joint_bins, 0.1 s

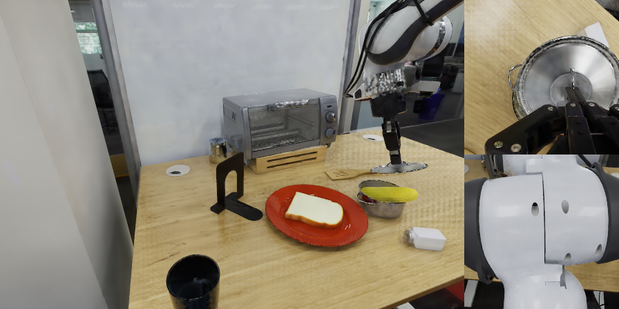R joints -24 7 4 -122 0 108 -30, 422 -152 153, -37 13 -92, -14 97 19, 3. Camera 306 533 433, 66 -63 -41, -70 -72 -3

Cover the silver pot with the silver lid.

128 130 128 127 128 131 128 0
